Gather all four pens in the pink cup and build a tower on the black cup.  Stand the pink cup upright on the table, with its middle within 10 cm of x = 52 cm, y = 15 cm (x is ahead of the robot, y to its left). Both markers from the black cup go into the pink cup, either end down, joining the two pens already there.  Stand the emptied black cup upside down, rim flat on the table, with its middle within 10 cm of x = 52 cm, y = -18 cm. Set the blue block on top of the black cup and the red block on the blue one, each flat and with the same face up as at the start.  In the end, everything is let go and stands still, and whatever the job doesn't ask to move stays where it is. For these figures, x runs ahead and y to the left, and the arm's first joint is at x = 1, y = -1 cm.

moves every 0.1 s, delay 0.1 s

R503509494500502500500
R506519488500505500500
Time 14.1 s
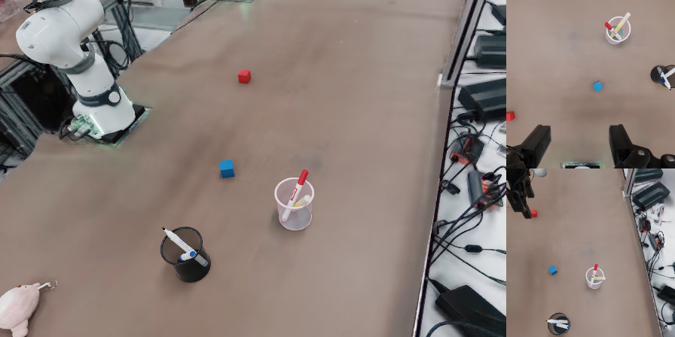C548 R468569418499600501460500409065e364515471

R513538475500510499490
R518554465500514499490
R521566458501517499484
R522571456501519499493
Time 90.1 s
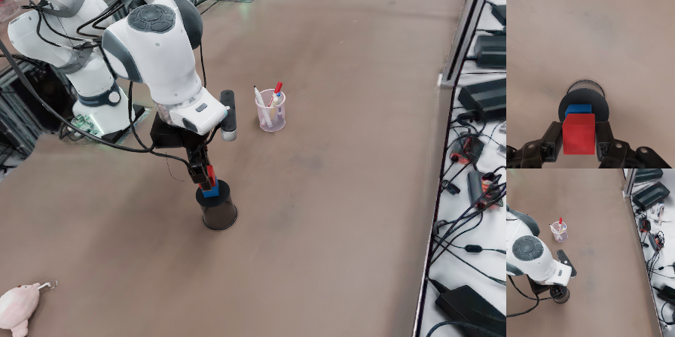C548 R456648375500600500510500400035e381522449

R501500502
R500500502
hold
hold
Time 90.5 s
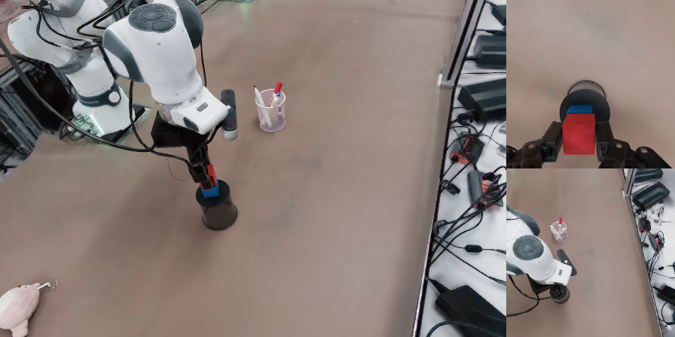C548 R456648375500600501510501401035e381522449

hold
R500503500
R501506500
R502506500
R502506499
R502504499499500500517
R502503498499500499517
R503502498499500499517
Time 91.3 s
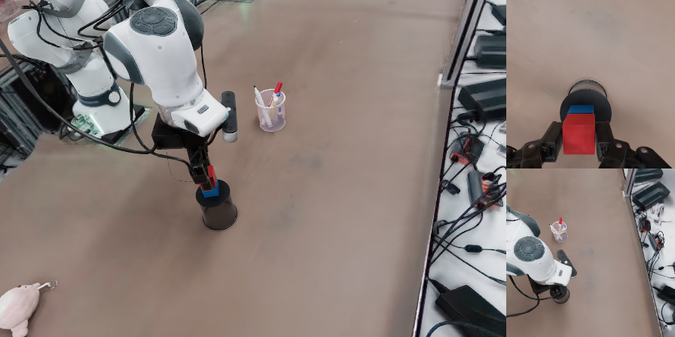C548 R456649376499600501510501401039e381522448

R502502498499500499513
R502493498
R501484499
R499467500
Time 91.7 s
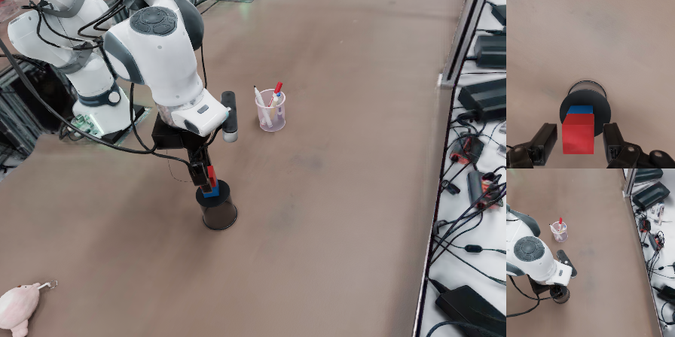C548 R456649375500600501510501401052e381522449

R496452501
R485441503
R477435504
R474443506
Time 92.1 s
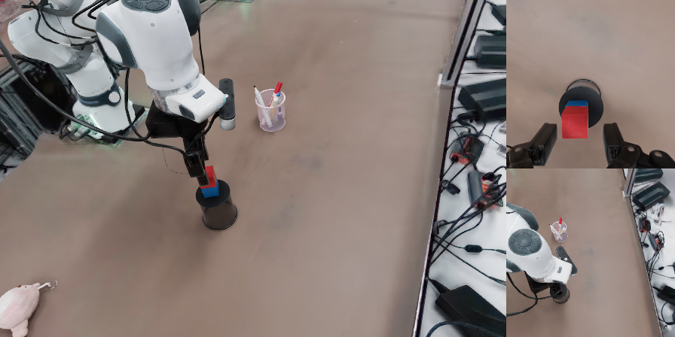C548 R455636373499600499510499401052e378520453

R475453507
R483471508
R491485509503500499500
R496494509503500499500
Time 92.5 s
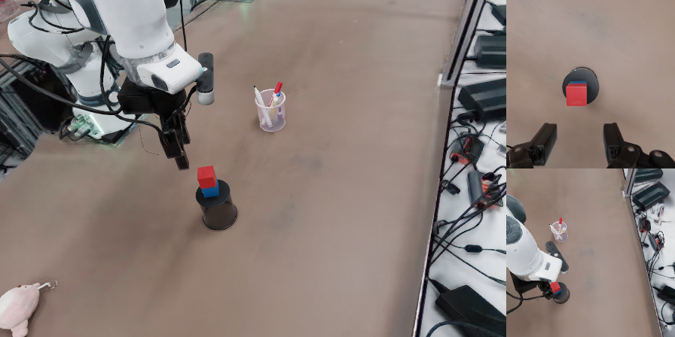C548 R449625372499600498510498401052e374518459

R498498509503500498500
R498498509503500498500
R498498509503500498500
R497498508
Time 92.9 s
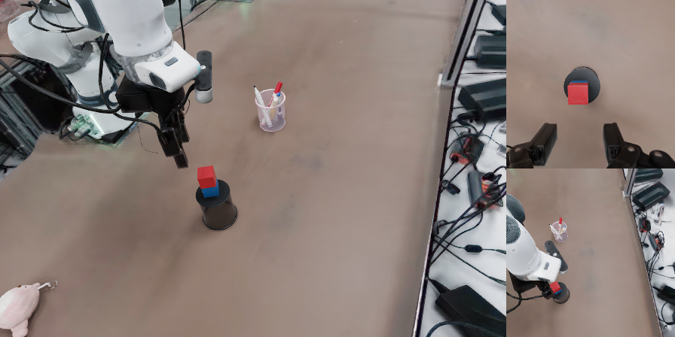C548 R449625373499600499510499400052e374517459

R497497506
R498497505
R498498504
R499499504
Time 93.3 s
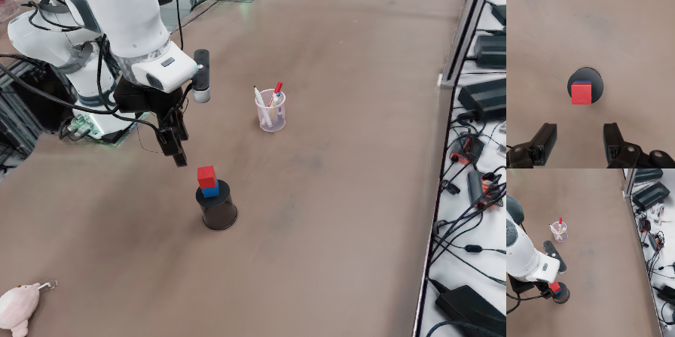C548 R449624374500600501510501400052e373517460

R499500503
hold
hold
R501501498
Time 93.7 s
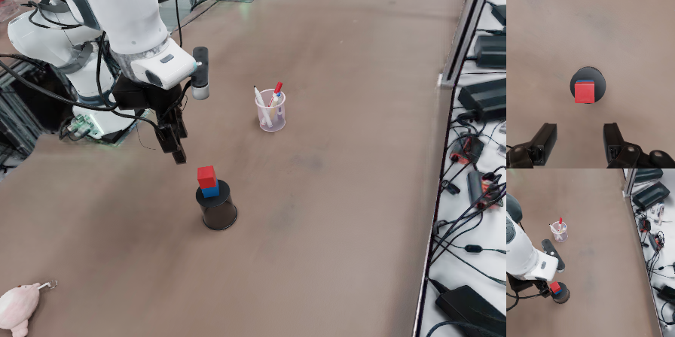C548 R448624375500600501510501401052e373517461

R501501498
R502501498
R502501498
R502501498
R502501498
R502501498
R502501498
R502501498
R502501498
R502501498
R501501498
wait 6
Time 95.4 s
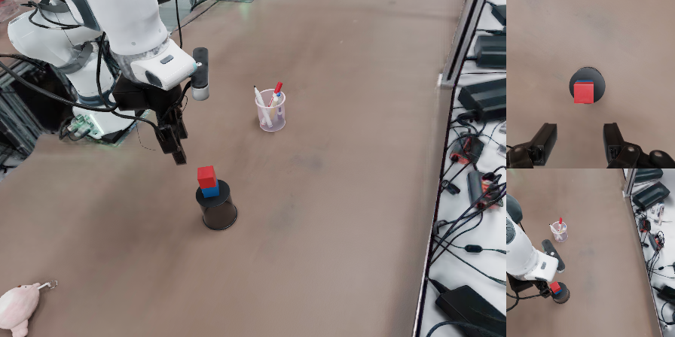C548 R449625375500600500510500401052e373517460

hold
hold
hold
hold
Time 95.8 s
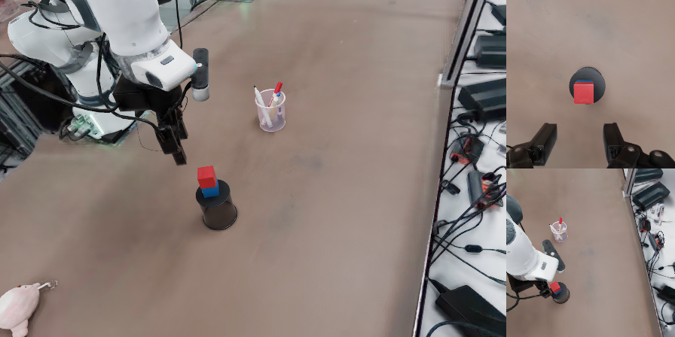C548 R449625375500600500510500401052e373517460

hold
hold
hold
hold
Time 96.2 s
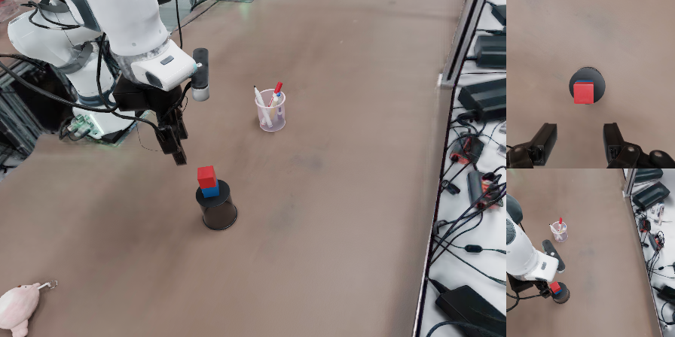C548 R449625375500600500510500401052e373517460

done
